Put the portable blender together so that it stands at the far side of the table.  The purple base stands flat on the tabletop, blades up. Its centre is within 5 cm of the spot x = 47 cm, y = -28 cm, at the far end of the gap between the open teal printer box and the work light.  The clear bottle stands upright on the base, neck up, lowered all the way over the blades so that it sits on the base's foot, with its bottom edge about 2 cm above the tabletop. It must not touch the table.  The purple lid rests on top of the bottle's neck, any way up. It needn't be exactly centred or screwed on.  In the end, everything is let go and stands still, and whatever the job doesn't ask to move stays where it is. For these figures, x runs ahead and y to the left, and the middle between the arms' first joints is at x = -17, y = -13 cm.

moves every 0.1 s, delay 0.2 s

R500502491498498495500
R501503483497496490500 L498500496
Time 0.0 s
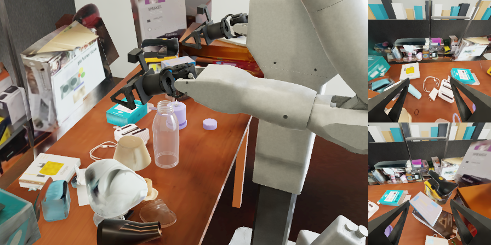C532 R502640619415537537541501591089e645626548 L453638507415537538540499592089e601626448

R500504468495492484500 L498500496
R500504462494489479500 L499500497
R500506457495486479500 L499500498
R499507458497483484500
R500503478499490489500
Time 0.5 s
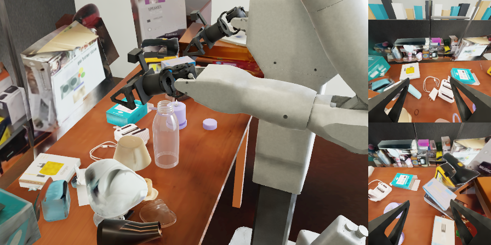C532 R503646603425563521528502596089e644627554 L453638507415537538540499592089e601626448

R503507479501487488500e504476662
R504513471502481484500e485463688
R506523451502470481500e467453698
R511533439503461478500e450444700
R517543439506457476500e436438695
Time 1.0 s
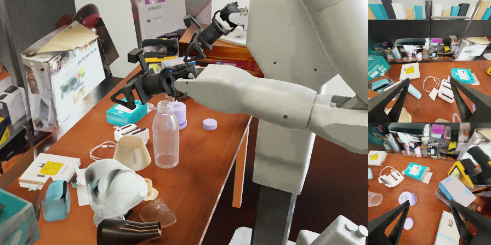C532 R500647589429571506511503599089e645626577 L453638507415537538540499592089e601626448

R522552440509454475500e423434687
R524561452510459475500e423436665
R526569466511464476500e425439644
R526571482511471478500e432443624
R525572494511477480500e438447606
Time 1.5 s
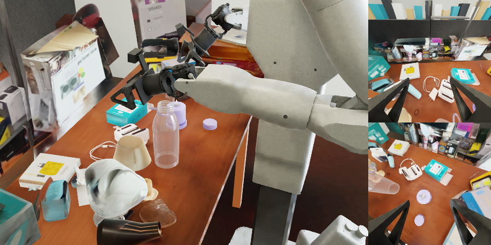C532 R496649570435575486484505599089e635623606 L453638507415537538540499592089e601626448

R524563505511483483500e449452588
R521552514510487486500e460459571
R517540519509491489500e470466555
R511527521507495492500e479474539
R503513519505498496500e487484523
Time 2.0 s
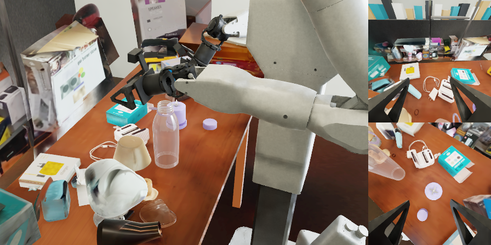C532 R500663562449583478465504594089e623615626 L453638507415537538540499592089e601626448

R494500513503500501500
R493495505502501503500
R498497496
R499497496
R499497496
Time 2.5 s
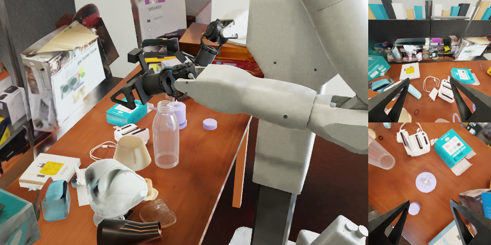C532 R503669569454587483463499593089e619608636 L453638507415537538540499592089e601626448

R499498498
hold
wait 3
R497511499
R495522499
R493532498e485501502
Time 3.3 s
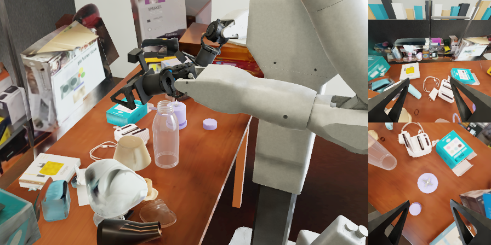C532 R502668568453587482463499593089e618609636 L453638507415537538540499592089e601626448

R493534499e482501503
R483526502
R478522502
R478517493
R479513487e474507494
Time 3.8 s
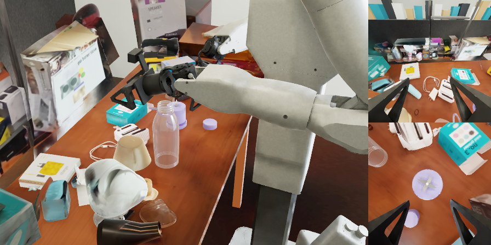C532 R499683567454587482463499593089e613610634 L453638507415537538540499592089e601626448

R478507489e473504497
R476501495
R482498501500500501460
R493500501500500500460
R498500502500500500460
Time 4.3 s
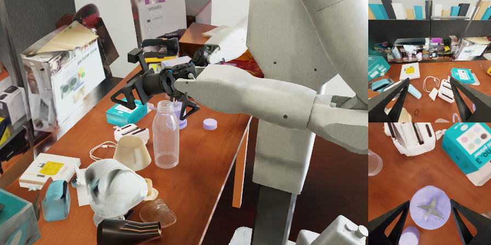C532 R491689562454587481463500593082e604614631 L453638507415537538540499592089e601626448

R499500502500500500460
R500501503500500500460
R499501503500500500460
R499500502
R499500501
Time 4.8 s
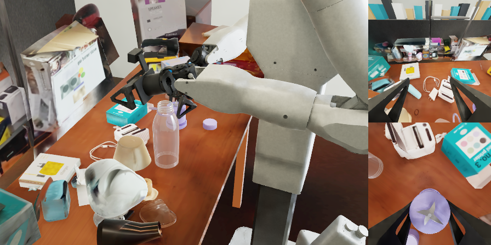C532 R490688561454587481462501593066e602614631 L453638507415537538540499592089e601626448

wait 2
R498486502500501500490
R497472503500503500490
R491449506500506501490
R487434509500508502490e497493509
R476444521499515501490e491498503 Le497500492
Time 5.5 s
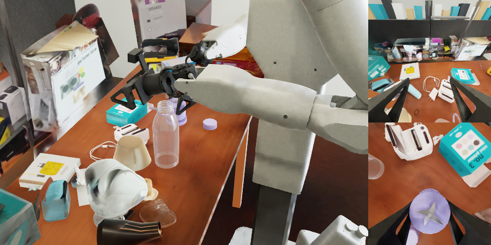C532 R489682563455588483465500594066e602614631 L453638507415537538540499592089e600625447

R463457535499521501490 Le497499491
R451476550502526502490
R453492541499526501490
R456504535497524500490e468509483
R456507537497524499490e463503488
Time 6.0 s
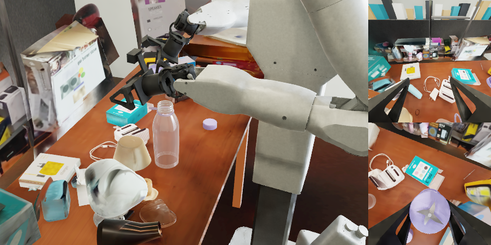C532 R472661584450586504501496600066e597615629 L452638506415537538540499592089e600625445

R450503546499522500490 L508498499499505498500
R443496559502522503490 L516496498497510496500
R451506547501518503490 L528493498495517493500
R473507519500509501490 L521495497496513495500
R478514514499507500490 L524494495495515495500
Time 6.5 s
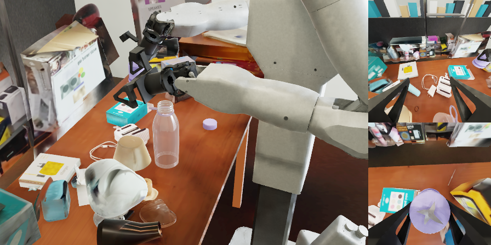C532 R451667608456587521541499591066e581618621 L457637508421541545549498587089e599624439

R482523511499506501490e482498494 L534493497494521492500
R487534510500504500490 L543490495491527491500e479469425
R493527503 L544490492489527492500e472463422
R496524503 L548490495488530491500e465459421
R496517501 L548492496488529492500e463458428
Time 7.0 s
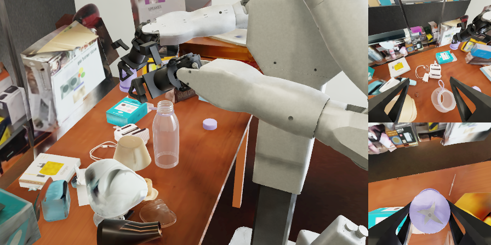C532 R443679614458587525550500587066e572618617 L470634505441553561572499570089e595616417

R495511497 L545495495488528493500e461458434
R496508497 L534505497491521495500e469468452
R496508498e499505491 L523513500493514496500e477479470
R497504499e499504492 L510511500496507498500e488490486
R499502497 L503505501
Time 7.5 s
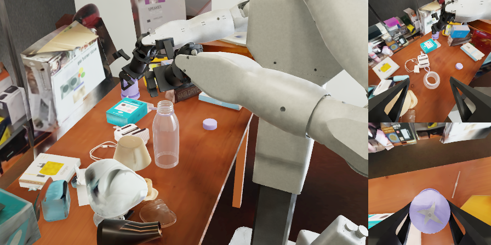C532 R443688615458587525550499586066e571619615 L485632504467565568590500544089e584604395

R500501496
R501501497
R500500497
R501500497
R501501497
R500501497
R500501498
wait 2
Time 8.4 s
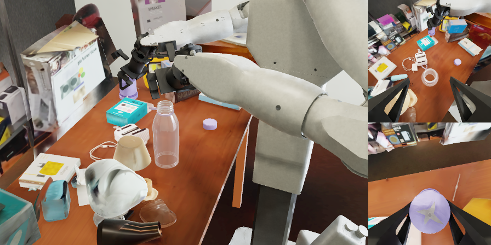C532 R441688616458587526551499586066e570619614 L486634504470567568592499540089e581602392

hold
R501500500500500500518 L499510501
R500500500500500500518 L498519502
R500500500500500500516 L497527502
L495528503500499501500
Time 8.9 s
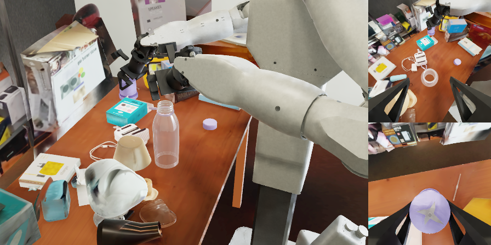C532 R441688615457587526551499586073e570619614 L487637504471567568592499540089e581602393

R503486500 L494526506
R505472498 L493523509
R510455491500498502500 L491515511
R516447489501496502500 L491510510
R527448479502492503505e533503511 L493503506501499501460
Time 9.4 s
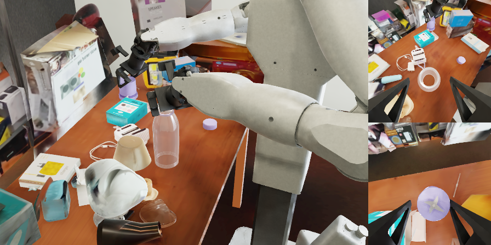C532 R442681612457587525550500587082e572620614 L485650508472567568592499540089e580606396

R533453468502488505505e537502512 L496500502501499501460
R544465459502485505505 L498500500500499501460
R551472459503483504500 L499500499500499501460
R557485464502482504500 L499500499500499500460
R560494467502482505500 L499500499500499500460
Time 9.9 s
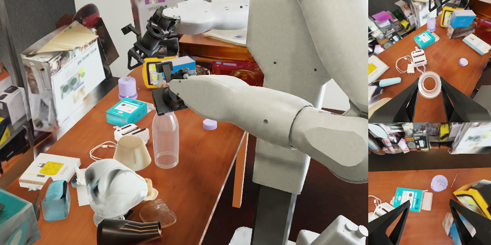C532 R456656596446582517533502594087e588619621 L484652510471567569592499540044e578608398

R565506469502483504500 L500500500500500500460
R566512469502483504500
R565516471501483504500
R564518474501484504500
R563525478501485503500e544475516
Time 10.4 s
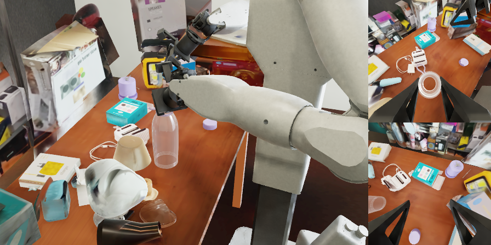C532 R485655577435576499500501600088e612611633 L483652510470566569591499540044e578608398

R562529478500485502500e540477511 Le496497496
R561533478500485501500 Le496497495
R559533477500486501500
R541532488500491502500
R527533494500494501500
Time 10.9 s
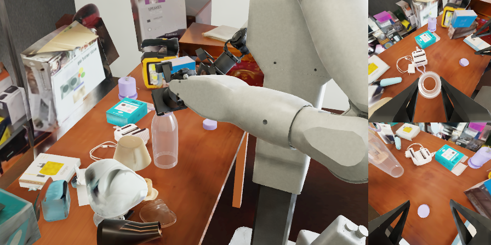C532 R515668562433572480472501596088e631601640 L483652510470566568591499541044e578608398

R512528501501497500500
R503521502
R499511502e503506493
R498503500e503504494
hold
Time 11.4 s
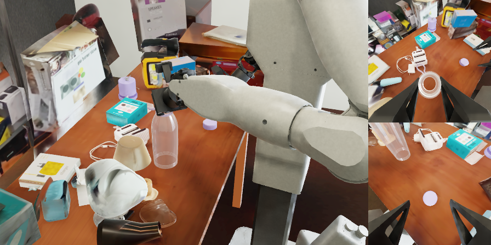C532 R525681560435571475464500593088e635598640 L483652510470566568591499541044e578608397

R502501499
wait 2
R501510499 L500487500
R501520499 L500475500
R500528499 L500454502
R499530500 L499439501
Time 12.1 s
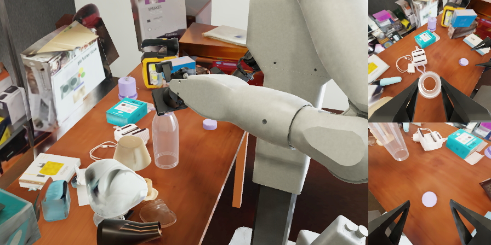C532 R525683560434571475464500593088e636600638 L484650510471567568591498541044e577608397

R494527498 L497437512502501502490
R491525497 L494441523503501502490
R487517495 L483460543505500503490e459527526
R485511496e493514487 L476477558507500505490e454534538
R487503499501501502460e496508492 L473491568508500504490e454538550
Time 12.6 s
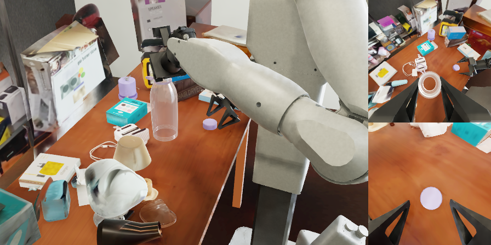C532 R525697559435572474464501593088e634606633 L482625514470566569591499541044e570610399

R493500501501501501460 L467495574508499505490e454540561
R499500500500500500460 L465493583509500505490e452540570
R500500500500500500460 L463493591510500506490e452539577
R499500501500500500460 L461493597510500506490e451535583
R499500502500500500460 L460493601511500506490e452531587
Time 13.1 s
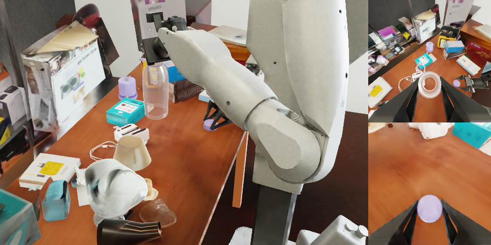C532 R520698557434571475465500594050e632609630 L475624536469560574592498540044e556622414

R499500501500500500460 L460492605511500506490e453526590
L460491607512500506490e455521591
L460490606511500506490e457516590
L462490603511500506490e461510588
L466493591510500505490e467505577
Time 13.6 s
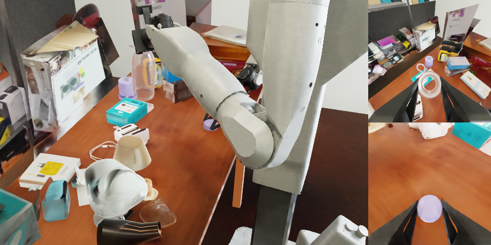C532 R520698557434571475465500594050e632609630 L464625566466550579592498540044e543631439

L472497577508500504490e474501565
L481498552505500503490e483499544
L488499528503499502490
L495498511
L495499503
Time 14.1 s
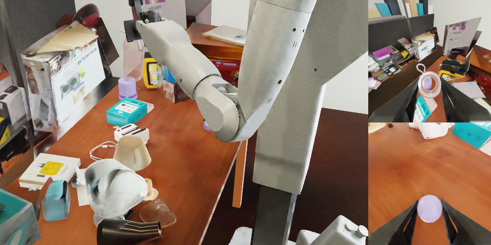C532 R520698557434571475465500594050e632609630 L454626599465540585592499539044e532633465

L497497501
L498495501
L498495501
L499497500
L500497500
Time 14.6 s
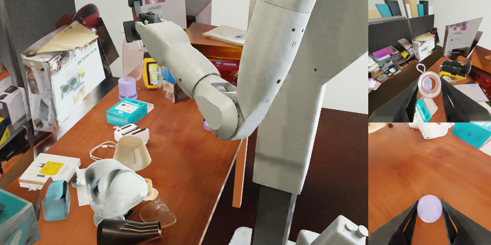C532 R520698557434571475465500594050e632609630 L453628600464540584592499540044e532633467

hold
hold
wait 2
L490503499
L481505498500501500490
L484510498
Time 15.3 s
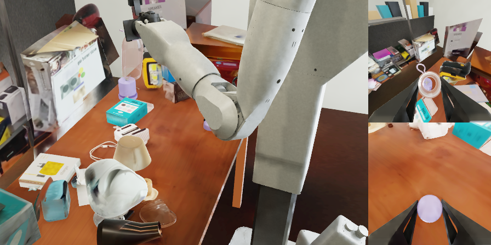C532 R520698557434571475465500594050e632609630 L453626600464539585592499540044e532633467

L492514498
L499513498
L501509498
L502505499
L502503499
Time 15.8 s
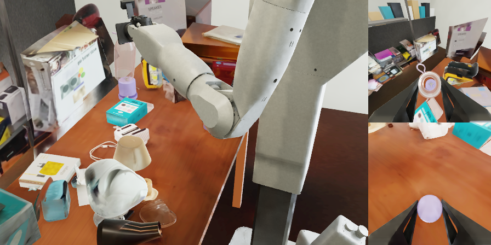C532 R520698557434571475465500593050e632609630 L446629599463538585591500541044e529632467

L502504499
L501503499
L501502499
hold
hold
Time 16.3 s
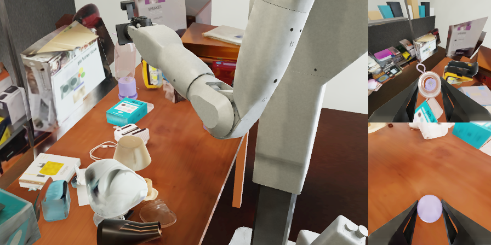C532 R520698557434571475465500593050e632609630 L447630599463538585592500540044e529632467

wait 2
L505495500
L510491499
L508497499
L503507499
L499507499
L499504499
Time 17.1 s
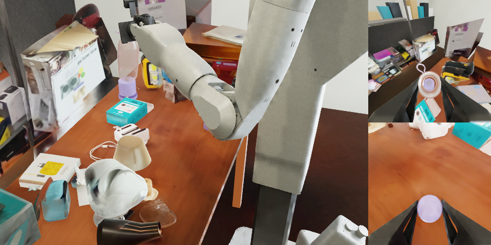C532 R520698557434571475465500593050e632609630 L449628599464538585592499539044e530633466

hold
hold
hold
hold
hold
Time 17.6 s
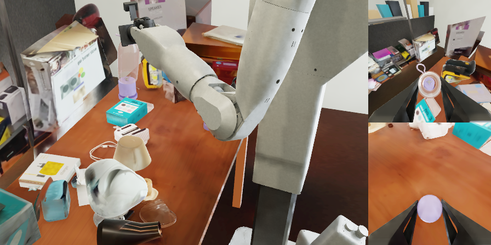C532 R520698557434571475464500593050e632609630 L449630599464539585592499540044e531633466

L501502501500499500490
L502503502
L502506501
L502507501
L501507501
L499505504
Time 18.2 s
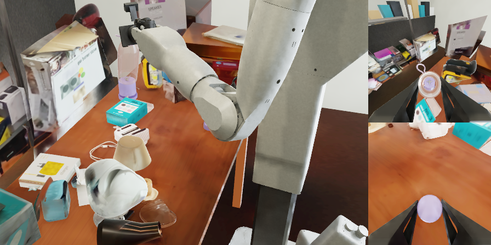C532 R520698557434571475464500593050e632609630 L449631598463538584591500541044e531633466

L498502506
L497501508
L497498507
L496497507
L497498508
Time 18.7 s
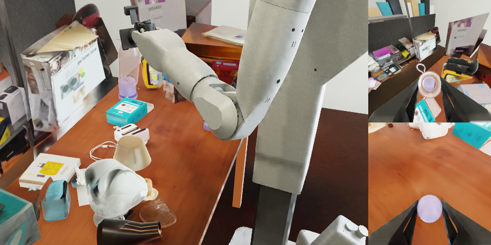C532 R520698557434571475464500593050e632609630 L449634600463540584591499541044e531633467

L497498508
L497500508499500499490
L497501508497500498490
L497500509497500498490
L497500509497500499490
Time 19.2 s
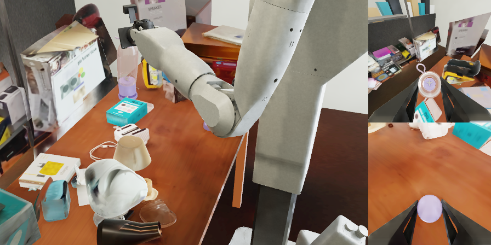C532 R520698557434571475464500593050e632609630 L448634602463541583591499541044e530632470

L497500509497500499490
L497501509497500498490
L496501508497500498490
L497501509497500498490e488496507
L497501509496500498490e487495507
